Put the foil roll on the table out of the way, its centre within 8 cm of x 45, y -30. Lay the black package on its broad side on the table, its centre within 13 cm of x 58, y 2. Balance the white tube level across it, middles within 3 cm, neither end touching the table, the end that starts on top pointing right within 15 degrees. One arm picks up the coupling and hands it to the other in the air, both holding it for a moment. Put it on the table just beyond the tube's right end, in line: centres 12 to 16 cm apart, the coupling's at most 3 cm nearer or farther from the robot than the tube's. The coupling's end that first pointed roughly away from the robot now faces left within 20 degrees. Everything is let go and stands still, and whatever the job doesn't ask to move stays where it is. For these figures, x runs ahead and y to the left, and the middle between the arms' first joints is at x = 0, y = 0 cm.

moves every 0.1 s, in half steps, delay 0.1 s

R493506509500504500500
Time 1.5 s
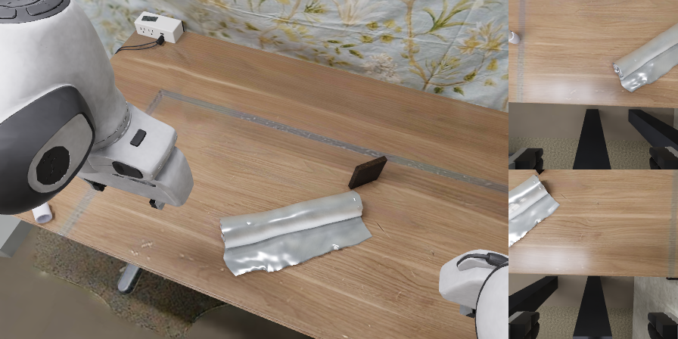C558 R575618269498600497594501466078e536528164 L457616312499600498595500467079e418528206

R487514517500508500500
R471530536500516500500
R456546554500522500500
R436568576500530500500
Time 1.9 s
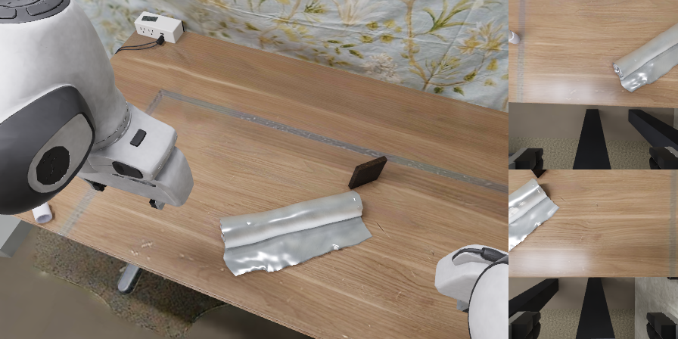C558 R573618271499600498593500462077e536528166 L457616312499600498595500467078e418528206

R423584594498536501500
R410602611496546501500
R401612627497552503500
R395620640497554503500
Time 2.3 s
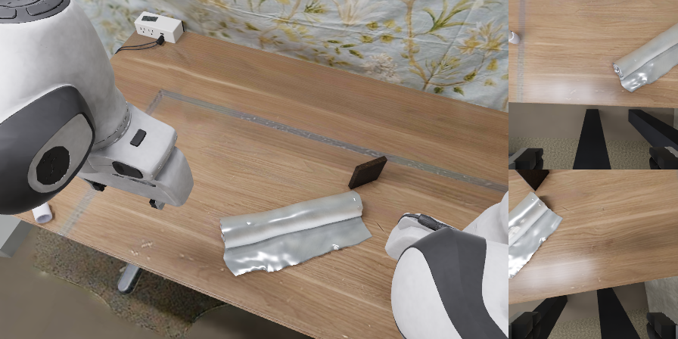C558 R563628283501600500584499446077e538524179 L457616312499600498595500467078e418528206

R393624645497556503500
R392626648496558506500
R394628649498558505500
R394630649497558503500
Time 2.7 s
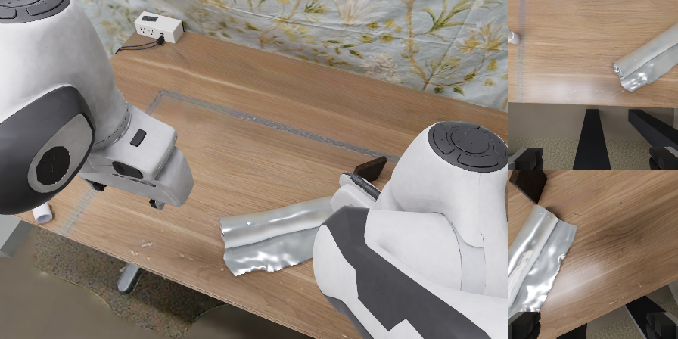C558 R547643301501600500566500425077e543523205 L457616312499600498595500467078e418528206

R394632649497558503500
R400626640497554503500
R406620634499550503500
R425604616498544501500
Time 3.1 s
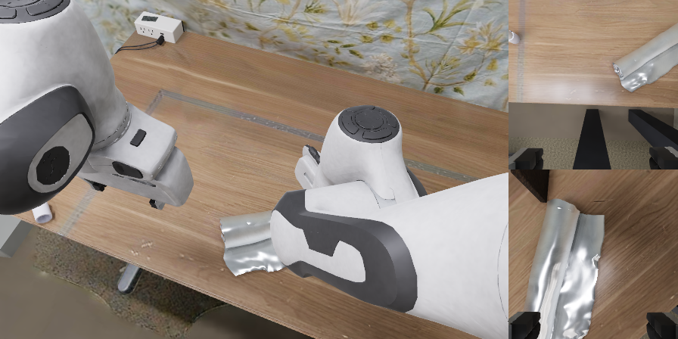C558 R532658320500600500543500410077e547531231 L457616312499600498595500467078e418528206

R439590601500538500500
R456570580499528498500
R469554562501522497500
R485538541501514497500
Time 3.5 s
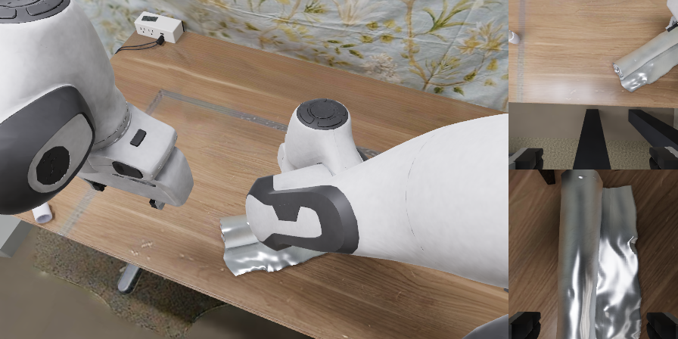C558 R522669333499600499526500404077e546541247 L457616312499600498595500467078e418528206

R494526525501508497500
R499518515
R502514510
R501512508
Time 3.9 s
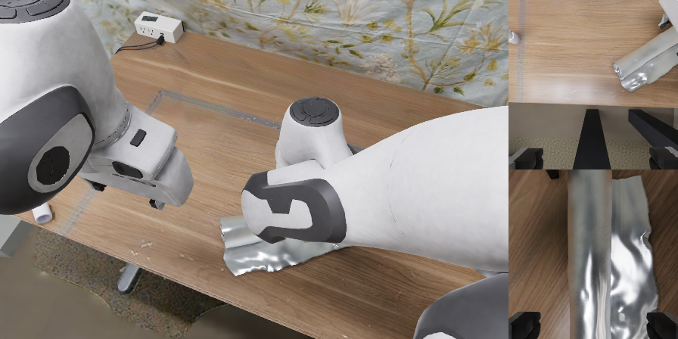C558 R520672336499600500523500403077e545544250 L457616312499600498595500467078e418528206

R500512506
R498512505
R498510505
R499506504
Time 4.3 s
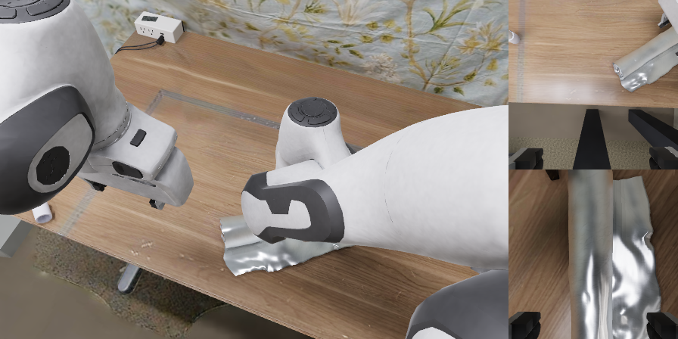C558 R521673337500600500522500402077e544545251 L457616312499600498595500467078e418528206

hold
hold
hold
hold
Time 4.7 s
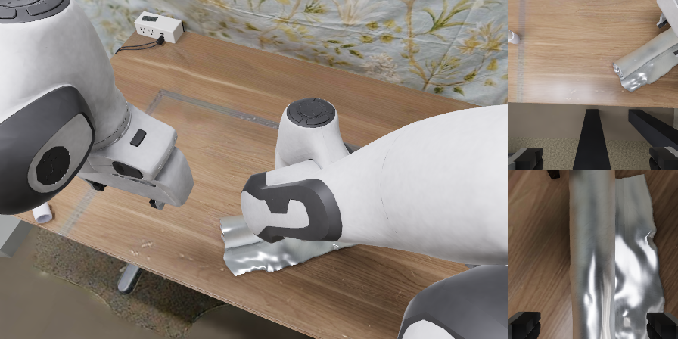C558 R521673337500600500522500402077e544546252 L457616312499600498595500467078e418528206

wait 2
R499504498
R499510498
R497526499
R497542499
R497558499
R497566499
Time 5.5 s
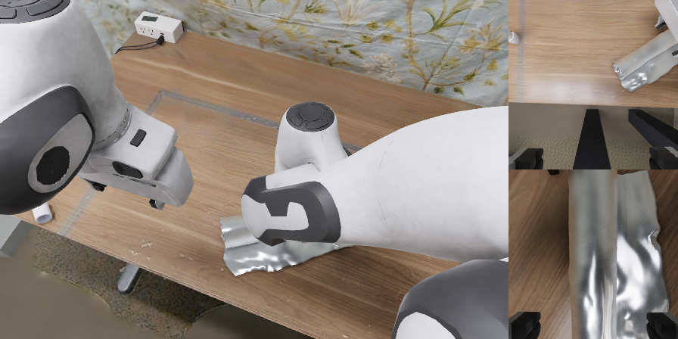C558 R520676337500600500522500402077e544547253 L457616312499600498595500467078e418528206

R499562503
R498556505
R498540507
R498526507
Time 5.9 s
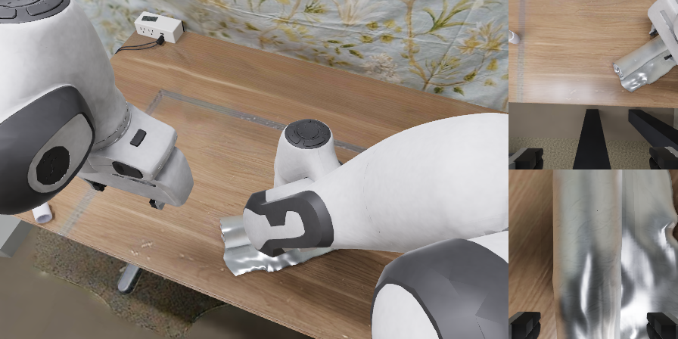C558 R520685336500600500522500402077e543552257 L457616312499600498595500467078e418528206

R498512507500500500494
R498504507500500500494
R499502504500500500491
hold
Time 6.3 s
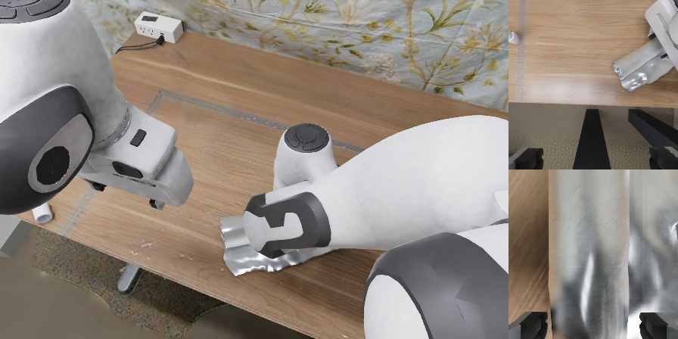C558 R520687337500600500522500402067e543554259 L457616312499600498595500467078e418528206

hold
hold
R499502503500500500494
R499500503500500500494
R500500500500500500489
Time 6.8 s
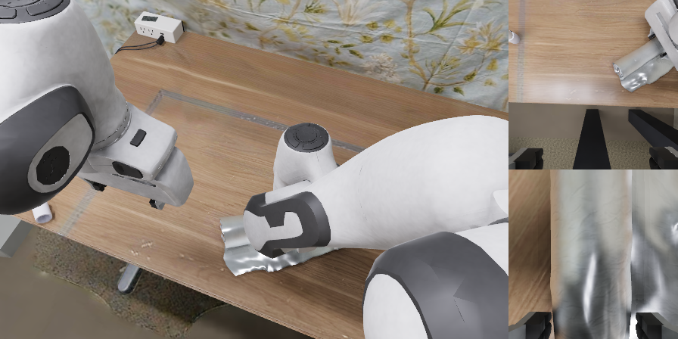C558 R520687337500600500522500402060e543554259 L457616312499600498595500467078e418528206

R500500500500500500489
R502500499500500500489
R500500500500500500489
R500500500500500500494
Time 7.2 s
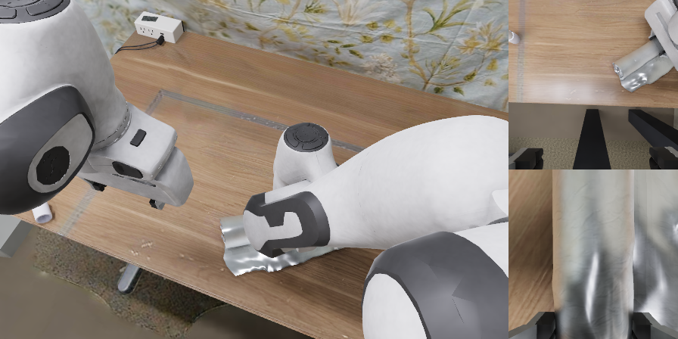C558 R520688337500600500522500402048e543554259 L457616312499600498595500467078e418528206

R500500500500500500489
R500500500500500500489
R500500500500500500494
R500500500500500500494
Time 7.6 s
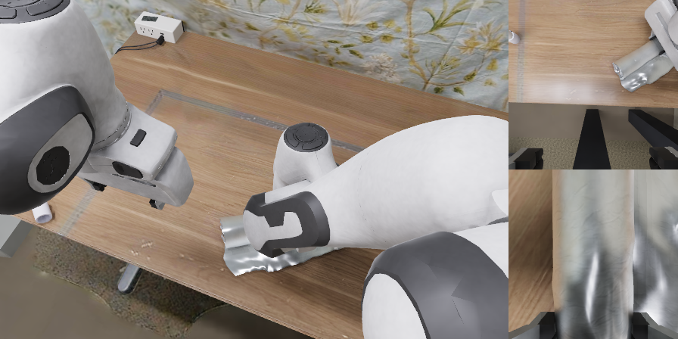C558 R520688337500600500522500402046e543554259 L457616312499600498595500467078e418528206

R500500500500500500494
R500500500500500500504
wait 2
R505490496
R509482495
R522466490
R534450483
R559434468
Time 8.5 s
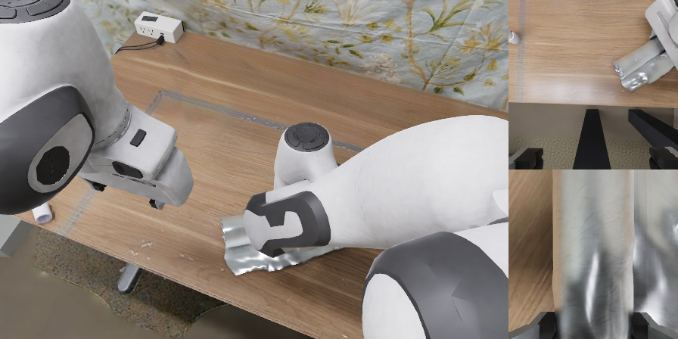C558 R521687338500600500522500402046e544553258 L457616312499600498595500467078e418528206

R579426452
R606424434
R624426419
R641440407
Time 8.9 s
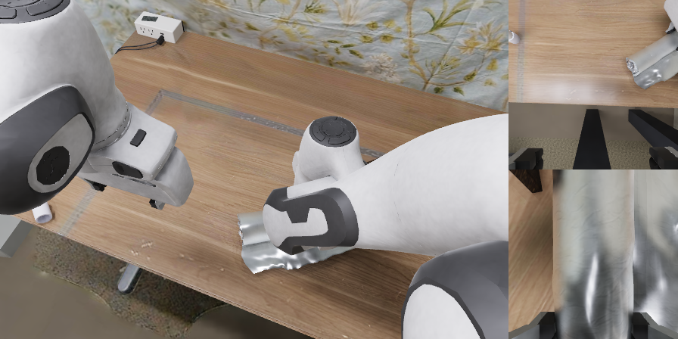C558 R532680335501600501521501402046e548548254 L457616312499600498595500467078e418528206

R649454399
R654466396
R656476395
R654480397
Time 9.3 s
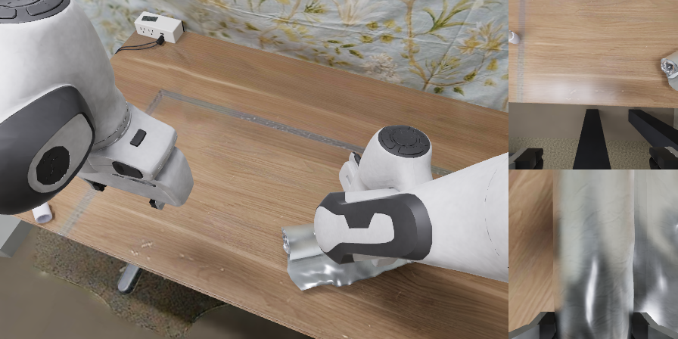C558 R556676325501600499521499402046e556541246 L457616312499600498595500467078e418528206

R653482400
R644490405
R636498411
R616512420
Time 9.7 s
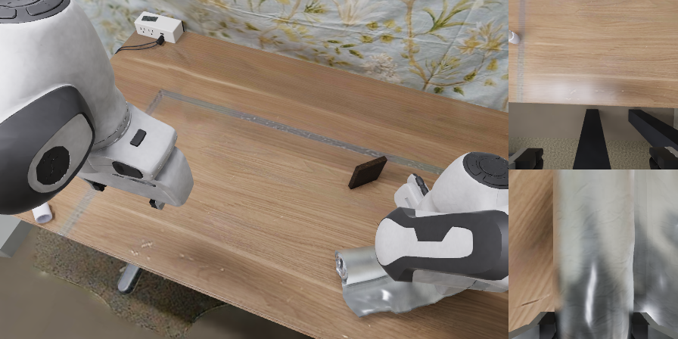C558 R581676312501600499521499402046e564538240 L457616312499600498595500467078e418528206

R600522430
R574534446
R557544458
R534548471
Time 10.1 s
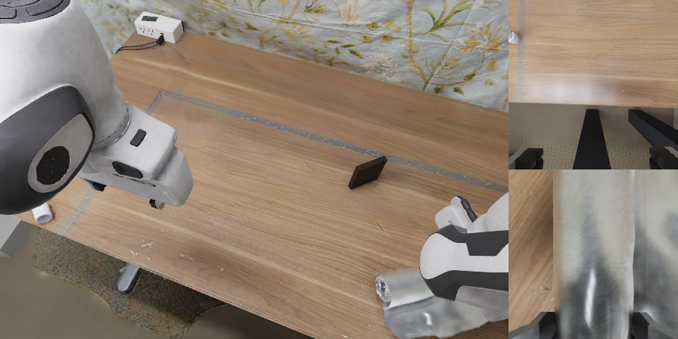C558 R598680303501600499521499402046e571539238 L457616312499600498595500467078e418528206

R520548480
R509536490
R504524499
R503510501
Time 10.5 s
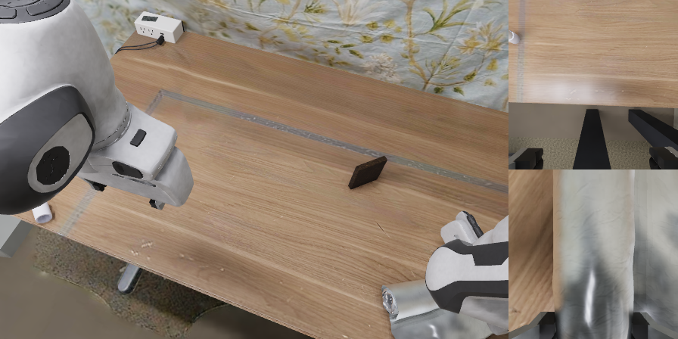C558 R602686300501600499521499402046e574543241 L457616312499600498595500467078e418528206

R503502501
R504498501503498501532
R502498499501498502532
R502498499501498502521
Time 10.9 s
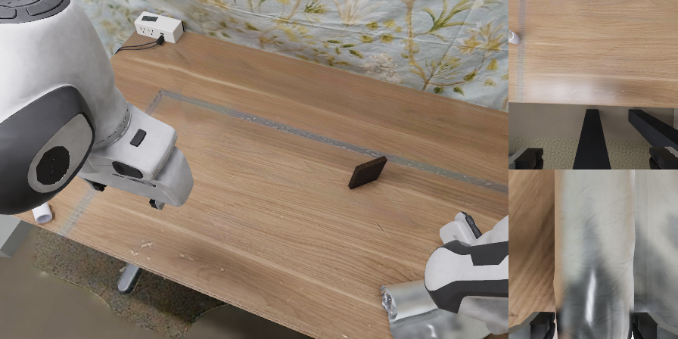C558 R602687300501600499521499402066e575544242 L457616312499600498595500467078e418528206

hold
hold
hold
hold
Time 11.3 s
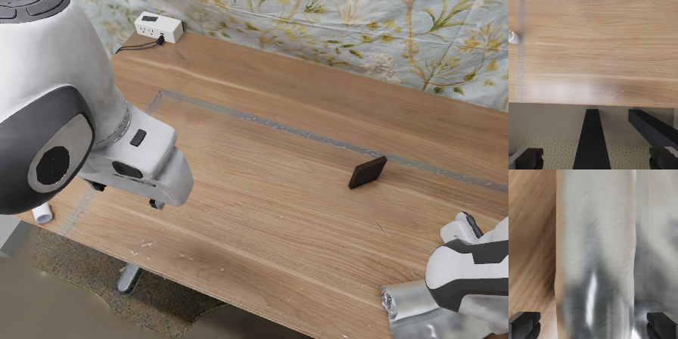C558 R602687300500600499522499402077e575544241 L457616312499600498595500467078e418528206

R497500499
R496500499
R496500499
R496500499
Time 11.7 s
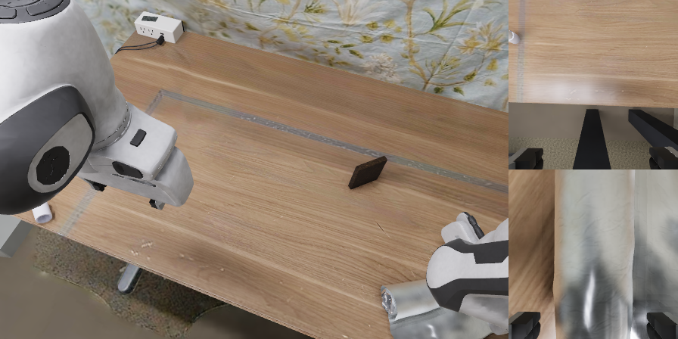C558 R602687300500600500522500402077e575543241 L457616312499600498595500467078e418528206

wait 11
R499486498
R499472498
R494442506
R490414512
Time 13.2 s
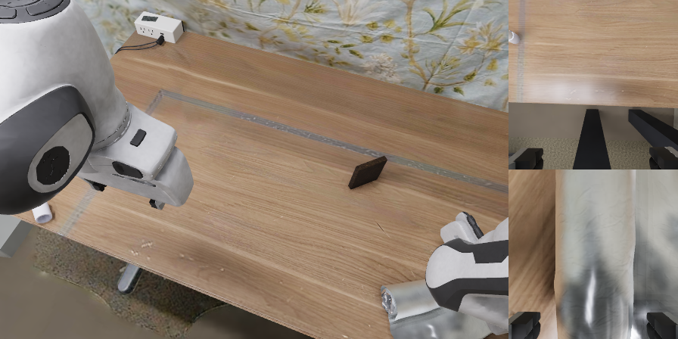C558 R602687300500600499522500402077e575543240 L457616312499600498595500467078e418528206

R476386534
R463368552
R443378578501496497494
R429394602501496497494
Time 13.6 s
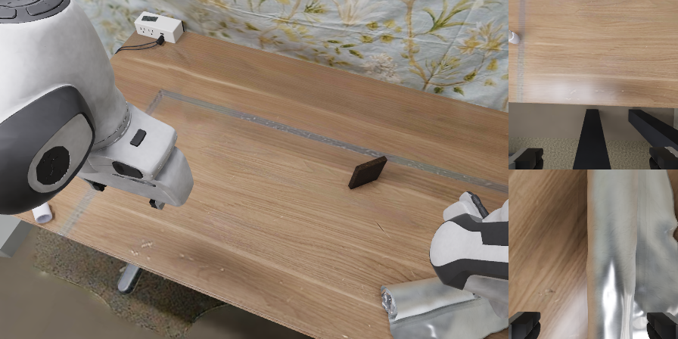C558 R599673306499600500522500403075e570537235 L457616312499600498595500467078e418528206

R414430622499496498489
R408462635497494499489
R408492646497492499489
R411516653497490499496
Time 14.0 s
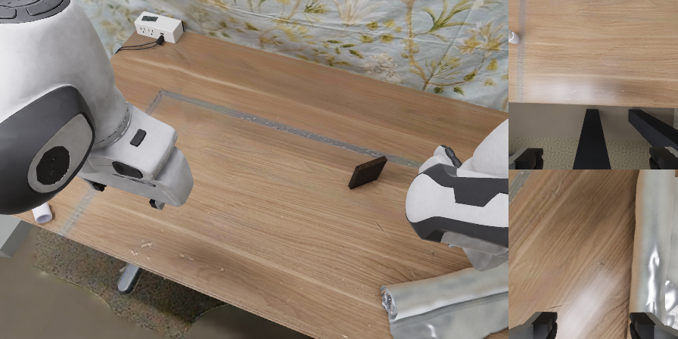C558 R585661322499600501527501404053e563535235 L457616312499600498595500467078e418528206

R415532660497488499500
R419540663497488497500
R429538656496488495505
R435534645496490495500
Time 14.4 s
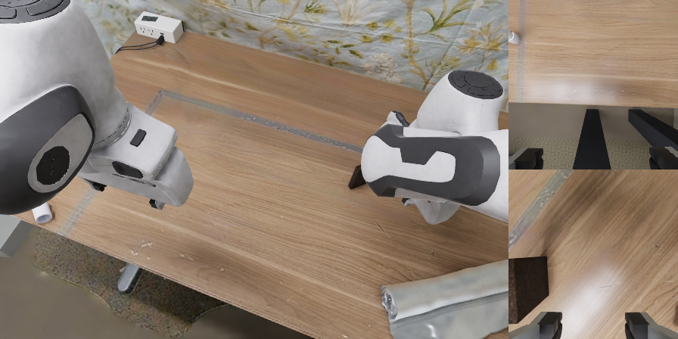C558 R570662342498600501535502406046e561542246 L457616312499600498595500467078e418528206

R455528616498494494500
R470522594498496494500
R490514561497498492500
R502508540499500492500
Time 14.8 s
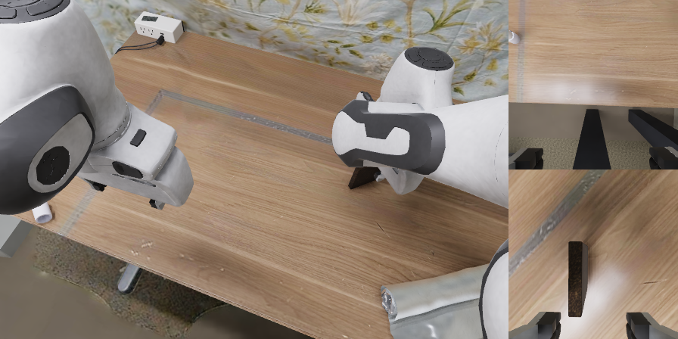C558 R561666357497600500540501408047e559551256 L457616312499600498595500467078e418528206

R505504526499502492500
R506502517499502492500
R505500515499502492500
R505500513499502492500
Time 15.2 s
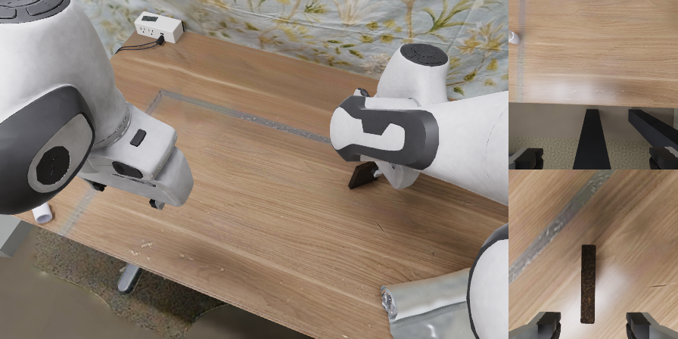C558 R561666359497600500540501408047e559554258 L457616312499600498595500467078e418528206

R502500512500502494500
R501502508
R502502506
R504502501
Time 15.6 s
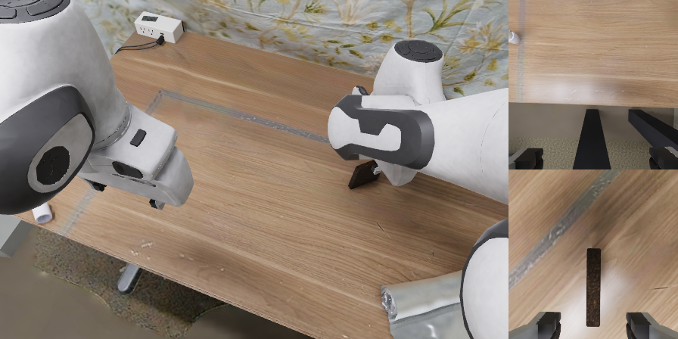C558 R561666361500600500540500408047e559555258 L457616312499600498595500467078e418528206

hold
hold
hold
hold
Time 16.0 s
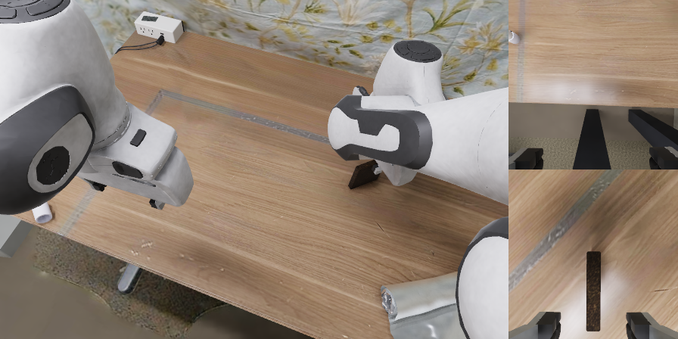C558 R562667361501600500539500408047e559555259 L457616312499600498595500467078e418528206

hold
R502502499
R505506502
R512516504
R517526507500502500500
R519538510
R519546512
